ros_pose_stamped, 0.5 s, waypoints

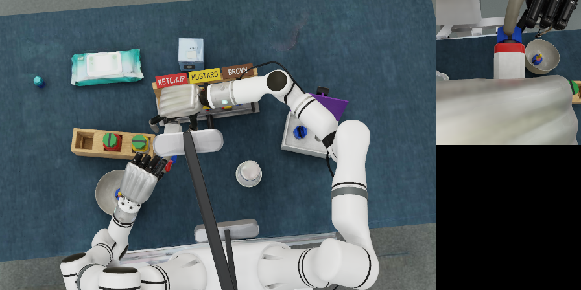R 366 106 219, -67 26 -70, 23 96 13, 69, tips -22 84 132, -32 146 146, -32 81 87, -42 81 67, -56 83 54. L 294 122 237, 54 -79 -28, 23 -18 96, 35, tips -3 93 122, 13 128 146, 18 80 84, 35 78 77, 50 82 63. Camera 63 27 1569, 18 -2 -98, -11 -99 0
right_pose: {position: {x: 0.3660, y: 0.1057, z: 0.2190}, orientation: {x: -0.083, y: -0.918, z: -0.105, w: 0.374}}
right_gripper: {position: 0.0691}
right_thumb: {thumb_x: -0.0215, thumb_y: 0.0841, thumb_z: 0.1320}
right_index: {index_x: -0.0320, index_y: 0.1464, index_z: 0.1455}
right_middle: {middle_x: -0.0321, middle_y: 0.0805, middle_z: 0.0869}
right_ring: {ring_x: -0.0423, ring_y: 0.0814, ring_z: 0.0670}
right_little: {little_x: -0.0563, little_y: 0.0834, little_z: 0.0544}
left_pose: {position: {x: 0.2941, y: 0.1217, z: 0.2367}, orientation: {x: 0.752, y: 0.270, z: 0.154, w: 0.581}}
left_gripper: {position: 0.0348}
left_thumb: {thumb_x: -0.0033, thumb_y: 0.0929, thumb_z: 0.1217}
left_index: {index_x: 0.0130, index_y: 0.1280, index_z: 0.1458}
left_middle: {middle_x: 0.0181, middle_y: 0.0800, middle_z: 0.0841}
left_ring: {ring_x: 0.0352, ring_y: 0.0784, ring_z: 0.0770}
left_little: {little_x: 0.0501, little_y: 0.0822, little_z: 0.0633}

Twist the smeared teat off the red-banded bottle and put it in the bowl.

right_pose: {position: {x: 0.3831, y: 0.0988, z: 0.2371}, orientation: {x: -0.082, y: -0.917, z: -0.105, w: 0.375}}
right_gripper: {position: 0.0798}
right_thumb: {thumb_x: -0.0218, thumb_y: 0.0828, thumb_z: 0.1330}
right_index: {index_x: -0.0317, index_y: 0.1482, index_z: 0.1454}
left_gripper: {position: 0.0000}
left_thumb: {thumb_x: -0.0032, thumb_y: 0.0924, thumb_z: 0.1225}
left_index: {index_x: 0.0130, index_y: 0.1282, index_z: 0.1458}
